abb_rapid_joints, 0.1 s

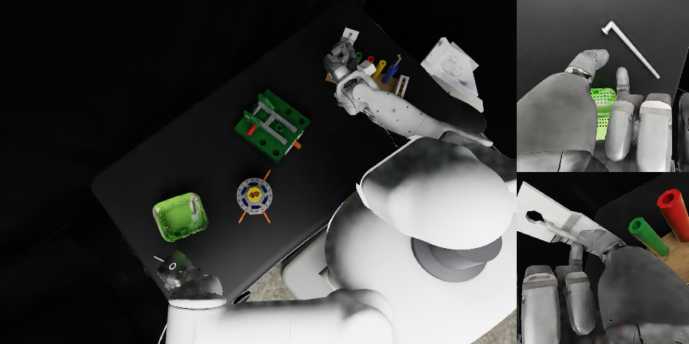R joints 30 -25 58 74 109 23 12, 574 -343 157, 52 -85 -7, -85 -52 1, 3, tips -37 -90 190, -36 -99 190, -22 -78 94, -2 -80 88, 17 -86 79. L joints 118 -50 -102 96 -63 -43 -23, 306 498 52, -10 18 -98, 87 49 0, 21, tips -50 81 189, -49 111 190, -27 82 91, -7 83 86, 12 89 76. Camera 222 258 1208, 16 -11 -98, -59 -81 -1
T_ROB_R: MoveAbsJ [30.0,-24.8,58.3,74.4,109.0,22.7,11.8], vmax, fine, tool0;
T_ROB_R: g_MoveTo 3.3;
T_ROB_R: Set_thumb [-37.2,-89.8,189.7];
T_ROB_R: Set_index [-36.2,-99.2,189.6];
T_ROB_R: Set_middle [-22.4,-78.3,94.1];
T_ROB_R: Set_ring [-2.3,-79.9,88.4];
T_ROB_R: Set_little [16.7,-85.5,78.7];
T_ROB_L: MoveAbsJ [118.5,-50.2,-102.0,96.4,-63.3,-43.2,-22.8], vmax, fine, tool0;
T_ROB_L: g_MoveTo 21.0;
T_ROB_L: Set_thumb [-49.9,81.2,189.2];
T_ROB_L: Set_index [-49.0,110.6,189.6];
T_ROB_L: Set_middle [-27.3,81.9,91.0];
T_ROB_L: Set_ring [-7.3,83.3,86.2];
T_ROB_L: Set_little [12.1,88.7,76.0];

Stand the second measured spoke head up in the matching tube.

T_ROB_R: MoveAbsJ [30.0,-25.1,58.3,75.2,108.9,22.8,12.4], vmax, fine, tool0;
T_ROB_R: g_MoveTo 0.0;
T_ROB_L: g_MoveTo 22.7;
T_ROB_L: Set_thumb [-49.8,81.4,189.1];
T_ROB_L: Set_index [-48.8,110.1,189.4];
